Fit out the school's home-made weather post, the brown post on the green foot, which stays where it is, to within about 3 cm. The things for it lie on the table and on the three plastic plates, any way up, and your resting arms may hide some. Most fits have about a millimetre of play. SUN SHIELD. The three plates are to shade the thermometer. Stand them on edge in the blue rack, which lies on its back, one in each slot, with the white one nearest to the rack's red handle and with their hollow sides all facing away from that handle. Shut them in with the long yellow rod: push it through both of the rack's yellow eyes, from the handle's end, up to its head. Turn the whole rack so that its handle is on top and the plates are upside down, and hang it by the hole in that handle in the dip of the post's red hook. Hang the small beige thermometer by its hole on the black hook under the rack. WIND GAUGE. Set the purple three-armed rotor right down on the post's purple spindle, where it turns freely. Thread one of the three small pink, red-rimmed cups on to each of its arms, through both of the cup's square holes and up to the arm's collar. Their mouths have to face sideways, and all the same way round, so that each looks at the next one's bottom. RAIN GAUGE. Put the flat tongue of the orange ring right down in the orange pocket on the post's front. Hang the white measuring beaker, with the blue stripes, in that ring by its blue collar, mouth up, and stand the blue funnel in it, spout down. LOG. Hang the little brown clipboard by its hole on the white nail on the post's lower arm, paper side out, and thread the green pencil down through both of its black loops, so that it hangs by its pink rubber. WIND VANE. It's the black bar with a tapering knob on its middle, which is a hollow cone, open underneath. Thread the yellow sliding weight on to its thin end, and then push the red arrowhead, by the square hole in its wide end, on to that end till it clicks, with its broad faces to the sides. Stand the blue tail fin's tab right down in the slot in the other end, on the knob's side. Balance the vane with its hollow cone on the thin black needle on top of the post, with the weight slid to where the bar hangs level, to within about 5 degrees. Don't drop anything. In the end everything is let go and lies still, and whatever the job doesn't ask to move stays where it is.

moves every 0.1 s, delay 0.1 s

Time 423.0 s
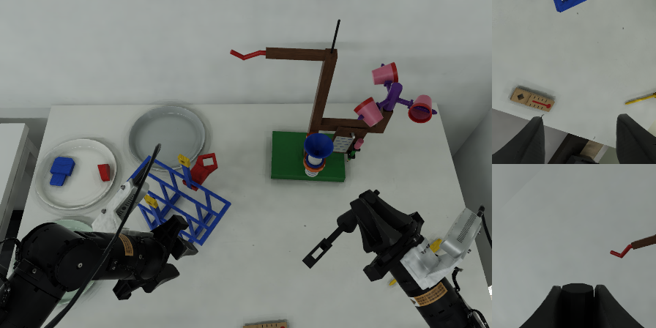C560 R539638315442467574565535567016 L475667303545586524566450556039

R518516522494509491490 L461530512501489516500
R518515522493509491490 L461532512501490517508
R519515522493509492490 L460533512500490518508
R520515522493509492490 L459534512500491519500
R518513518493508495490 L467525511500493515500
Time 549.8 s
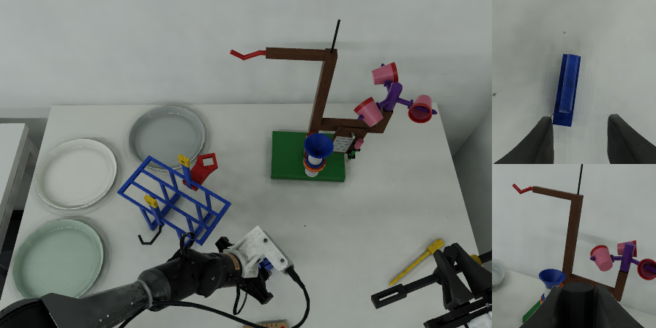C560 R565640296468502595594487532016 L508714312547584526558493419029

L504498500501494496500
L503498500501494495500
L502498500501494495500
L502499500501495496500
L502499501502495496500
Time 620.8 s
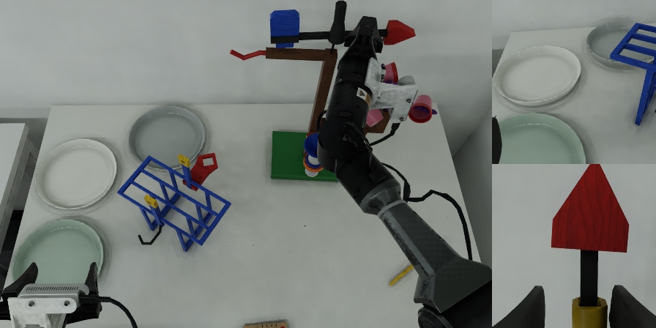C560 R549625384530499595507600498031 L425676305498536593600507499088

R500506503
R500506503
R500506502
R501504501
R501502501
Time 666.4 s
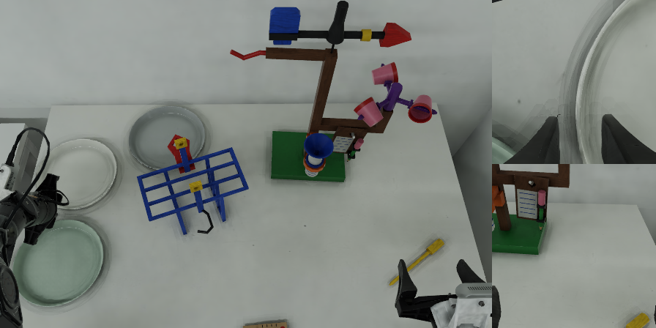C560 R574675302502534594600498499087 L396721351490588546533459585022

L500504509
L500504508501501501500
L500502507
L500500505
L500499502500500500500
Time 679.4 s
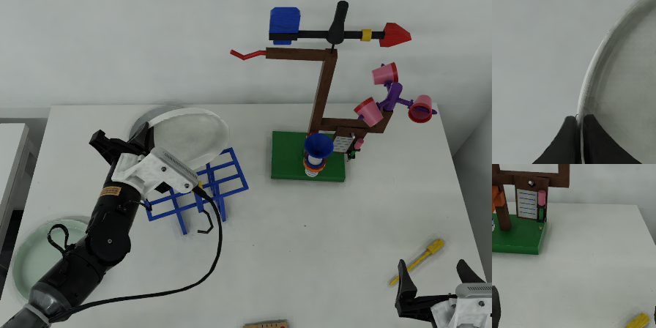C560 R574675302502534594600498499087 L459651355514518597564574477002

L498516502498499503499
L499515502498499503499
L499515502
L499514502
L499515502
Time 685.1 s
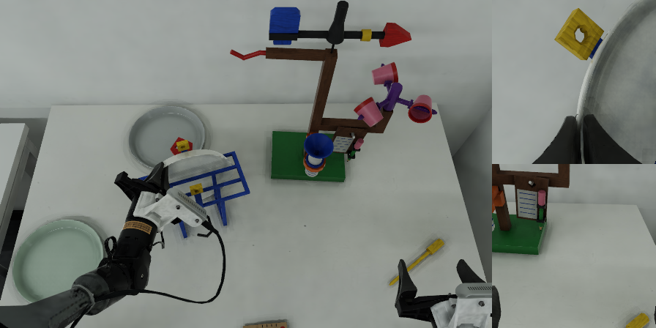C560 R574675302502534594600498499087 L460683355516519597563574475002

L497500500
hold
hold
hold
L500501500500500500514
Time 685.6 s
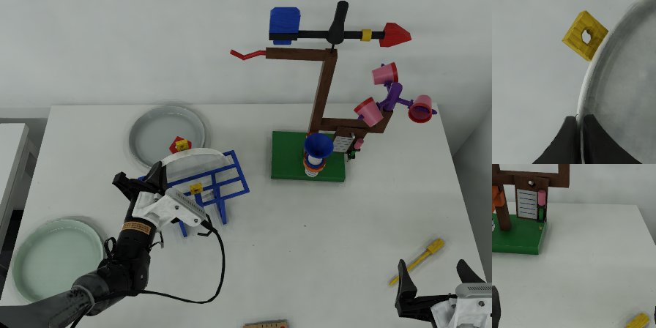C560 R574675302502534594600498499087 L460682355515517597563574477002

L500501500499500500512
L500502500499500500508
hold
hold
hold
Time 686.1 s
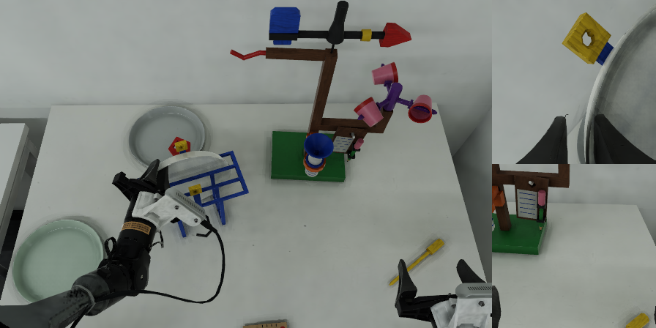C560 R574675302502534594600498499087 L460682355515517597563574477014

L498497492500500500500
L497493486
L496492485501499499500
L497492485
L498494487
L498495488
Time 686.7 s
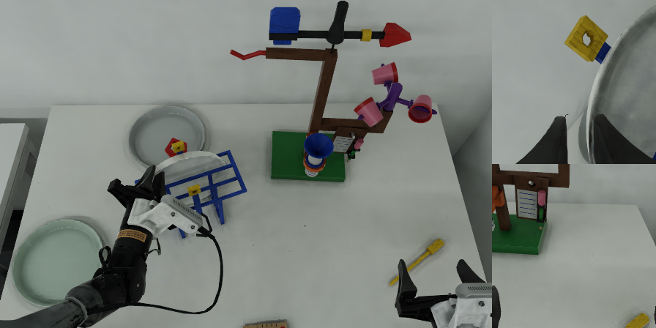C560 R574675302502534594600498499087 L458680351513517598564574478014

L499497489
L501500490500502501500
L502502490
L503504490499502501500
L504503492
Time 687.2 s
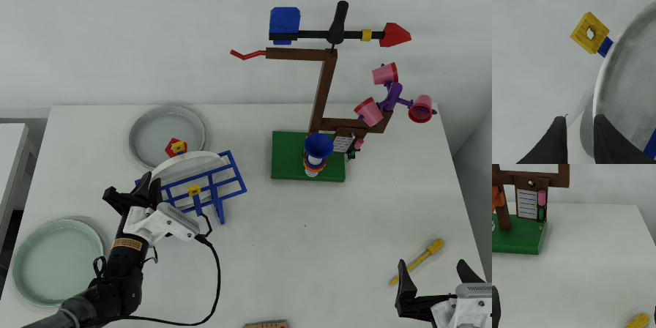C560 R574675302502534594600498499087 L457680347513517598564574478014

L503502495
L502501498
L501501498
L501501499
L501501499
L502500499
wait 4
L495497498497499495500
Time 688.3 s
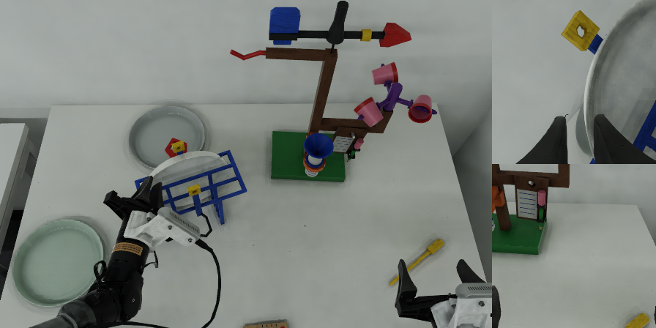C560 R574675302502534594600498499087 L458680345514518597564574477014

L489495497495497488500
L487489498494495481500
L485484500494494478500
L483483503494493477500
L482484506494492476500
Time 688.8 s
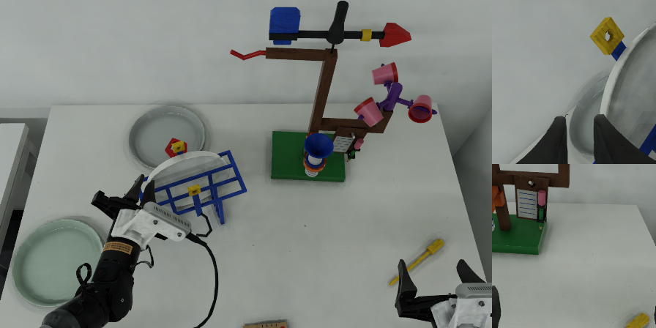C560 R574675302502534594600498499087 L454675344514519597577560477014

L481490510492492477505
L480494514490491478505
L480504521486492480507
L482513527483492483500
L484520530481494484506
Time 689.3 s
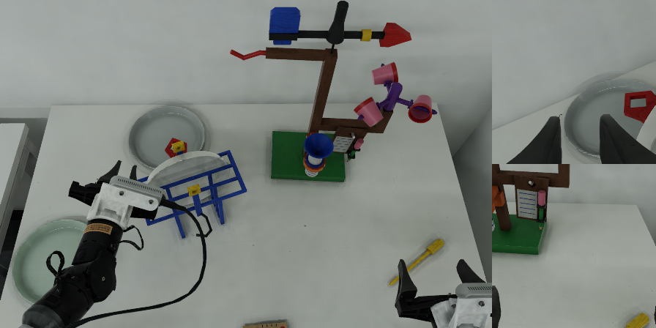C560 R574675302502534594600498499087 L446671349508526596593534483021

L487525530479495485500
L487526528478496485505
L489525527478496485500
L489525525479496485505
L490525523479496485500
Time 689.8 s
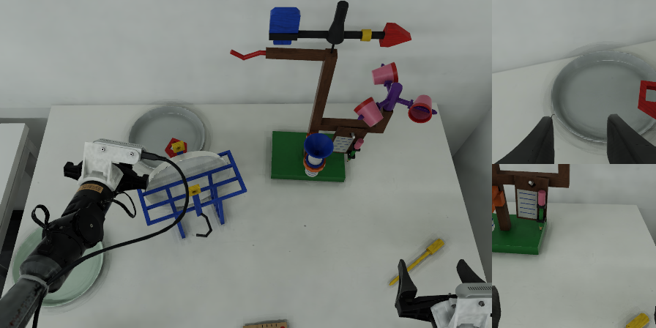C560 R574675302502534594600498499087 L440680361507549587598511485029

L490525522479497484506
L491525521479496483500
L492526521478497484500
L493527521477497484500
L492529520476498485500
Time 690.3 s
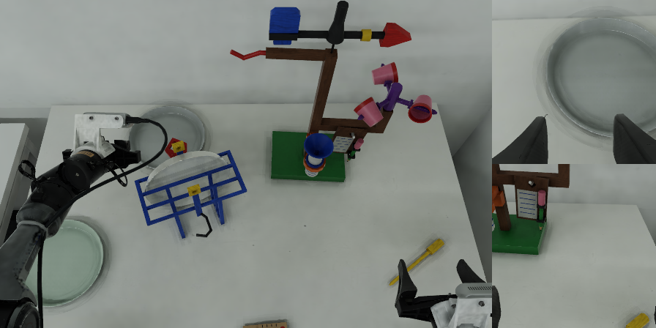C560 R574675302502534594600498499087 L435691372513569571599492490035

L493530519476498485500
L493529518476498484500
L494526516478497484500
L498515507484498488500
L500510504486498488500
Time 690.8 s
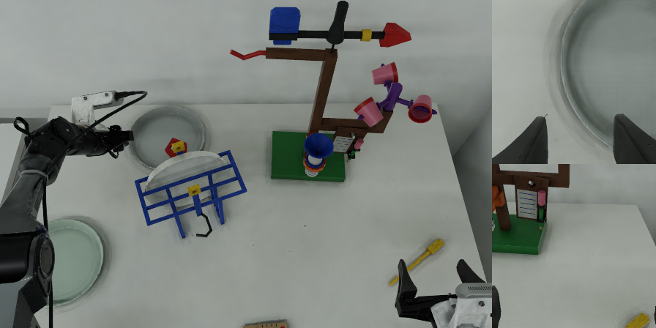C560 R574675302502534594600498499087 L430706383521584550597476500035

L502507503488498488500
L502505503488498488500
L504499498491499490500
L505496496492499490500
L506493496493499491500
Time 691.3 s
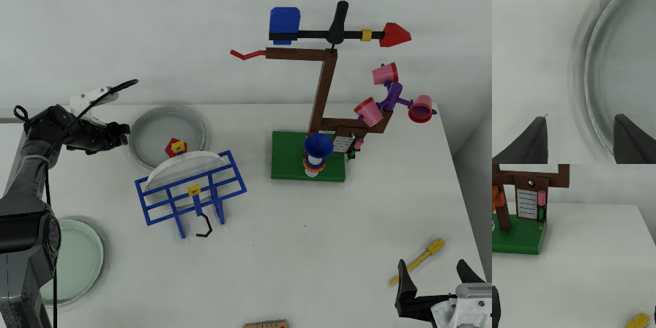C560 R574675302502534594600498499087 L428714388525588540595470507035

L506493497493499491500
L506492496493499491500
L506491494494500491500
L508488495495501491500
L510487496496501491500
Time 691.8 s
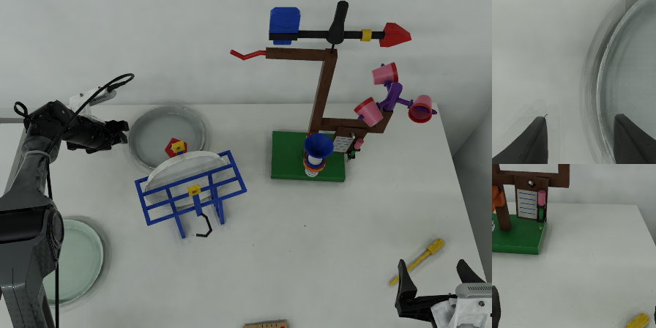C560 R574675302502534594600498499087 L426717390527589536594467512035

L512485496496501491500
L512484494497501492500
L512482492497501492500
L512481491497501492500
L512480491497501492500
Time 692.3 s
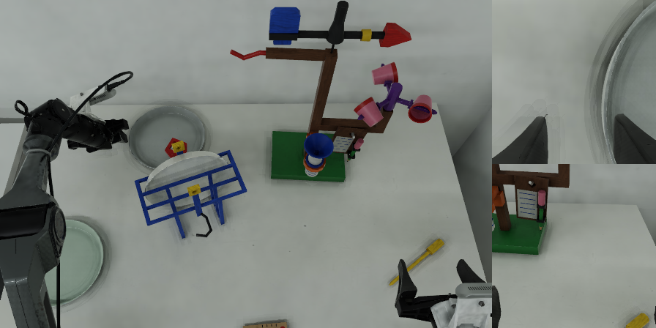C560 R574675302502534594600498499087 L426719392528589535593466513035

L512481490497501493500
L512481490498502493500
L510482491498502494500
L508485493499501495500
L505492495499501497500
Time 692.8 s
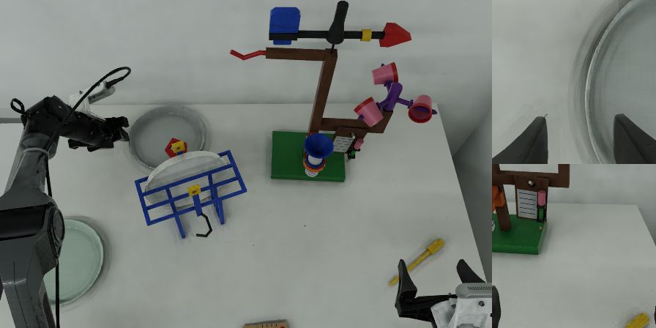C560 R574675302502534594600498499087 L428715391532589533591462513035

L502497497
L501501498
L500502499
L500502499
hold
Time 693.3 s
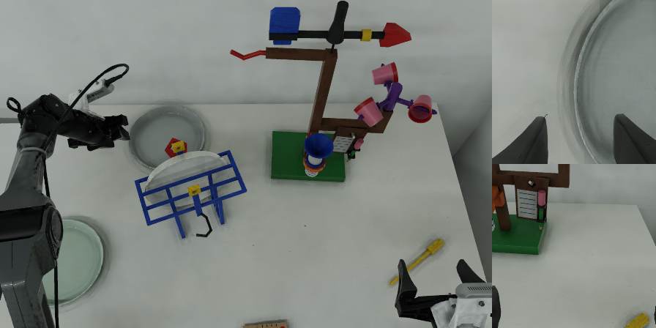C560 R574675302502534594600498499087 L429713390534588533591460513035

hold
L506508505500500500493
L512515509501501501493
L512514509
L512516510501500500492
L510516510501500500492
L508515511
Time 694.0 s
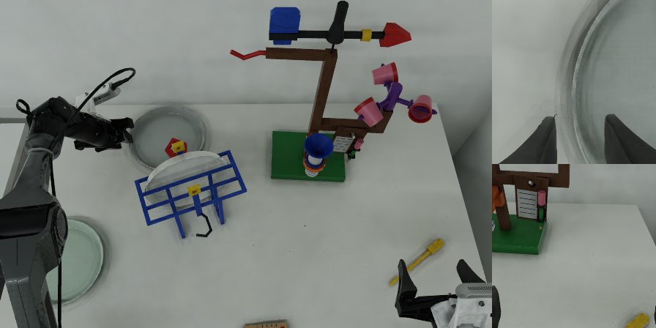C560 R574675302502534594600498499087 L431718391534588532591460513024

L506514510
L506511509
L505509508
L505508507
L505508507
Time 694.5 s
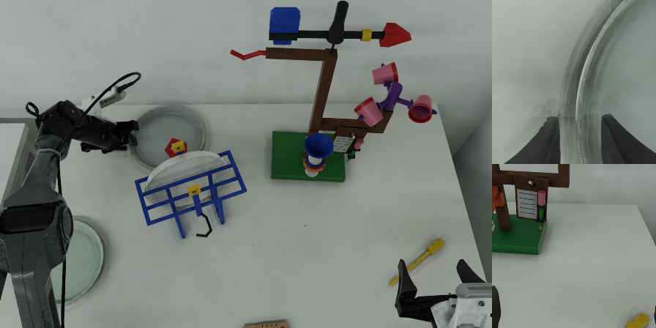C560 R574675302502534594600498499087 L433723393534588532591460513022

L503506505
L501504503500500500500
L501502503
L502502502
L503501501
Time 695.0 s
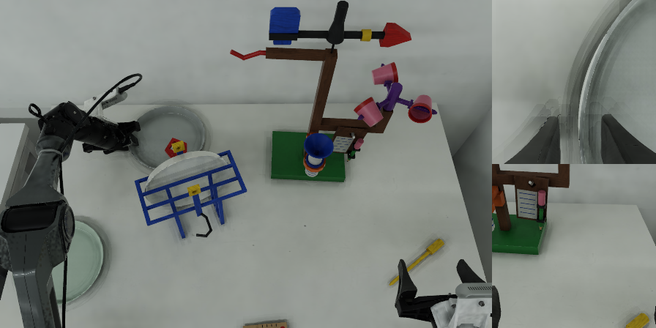C560 R574675302502534594600498499087 L433725394534588532591460513022

L503501501
L503501501
L503502501
L502501501
hold
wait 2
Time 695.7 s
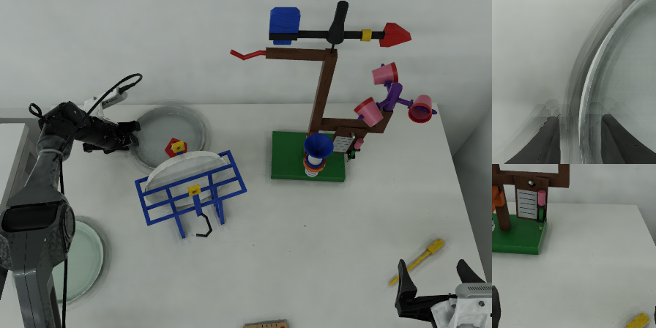C560 R574675302502534594600498499087 L433725394535588532591460513022

hold
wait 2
L499500500500500500479
L500501500500500500479
L500500500500500500492
hold
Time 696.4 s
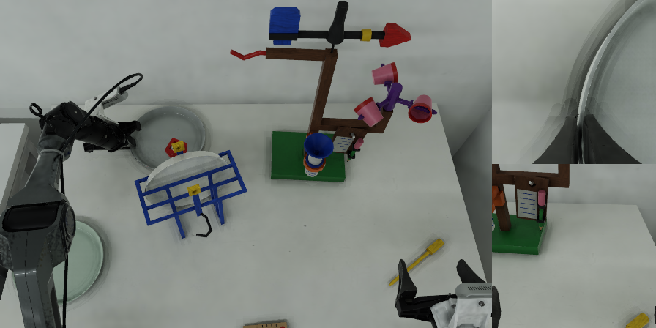C560 R574675302502534594600498499088 L433725394535588532591460513002

hold
hold
L496482499501499500499
L494465497
L496461501503496501499
L498462507506492502499
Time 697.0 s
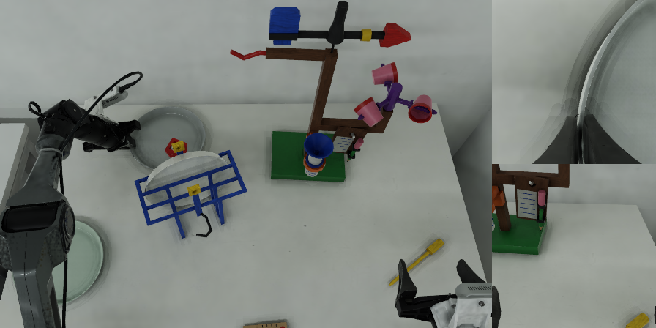C560 R574675302502534594600498499088 L433722393535589531591460513002

L493469513510485503499
L489476516513481504499
L488477518516480505499
L486474519518481506499
L486469518521486509499
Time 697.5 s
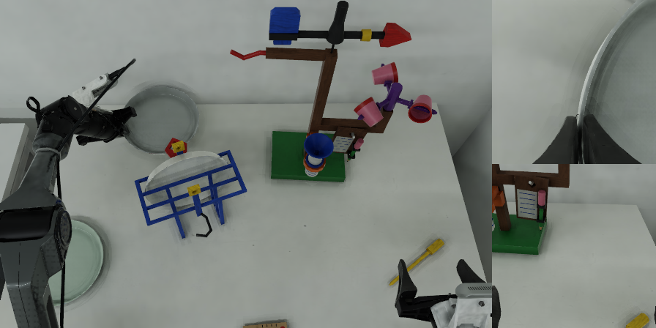C560 R574675302502534594600498499088 L431713396523586545589462527002

L485463520524489512499
L486457522527495515499
L487453523528499518499
L491448524530502518499
L496445524531504517499
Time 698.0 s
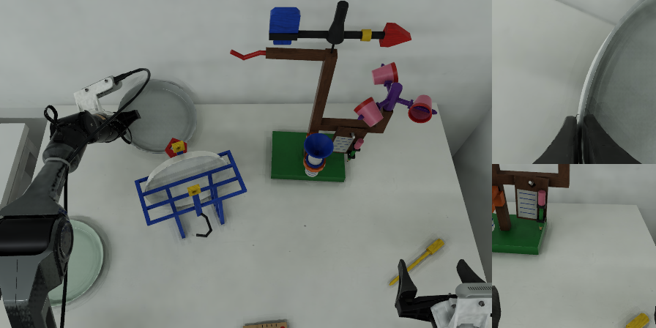C560 R574675302502534594600498499088 L429709397508579560593473523002

L502442525532505516499
L507439524533506515499
L515437523533508514499
L520434522533509513499
L529432520532510512499
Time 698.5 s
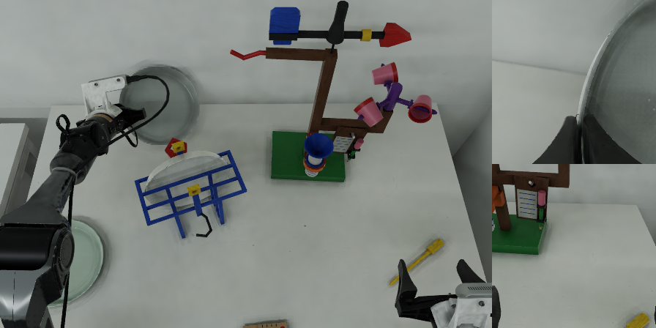C560 R574675302502534594600498499088 L433699401504562578599486507002

L535430517532512511499
L542426514531514512499
L547424510529516513499
L548435503523517515499
L547444497519517518499
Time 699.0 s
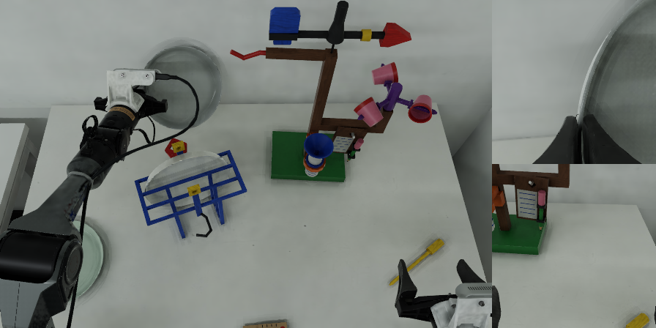C560 R574675302502534594600498499088 L448683404511543590599500488002

L532455499516512514499
L531458496515512514499
L534458494515513515499
L526461496514510511499
L529464493514512514499
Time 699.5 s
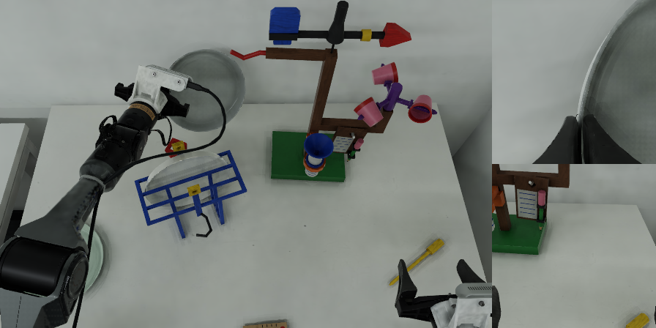C560 R574675302502534594600498499088 L461676401519539590594520472002

L532467490514513516499
L534467488516515518499
L535467487517515520499
L532466488519515519499
L530464489520515519499
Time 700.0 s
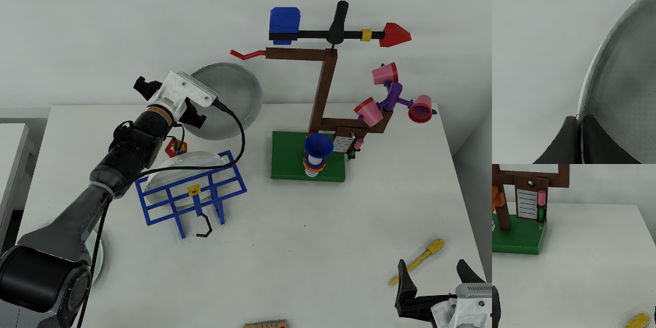C560 R574675302502534594600498499088 L472671395526538589580543458002

L528465489521514517499
L527465488521514517499
L526466487523514518499
L525467486523513516499
L523466484525513515499
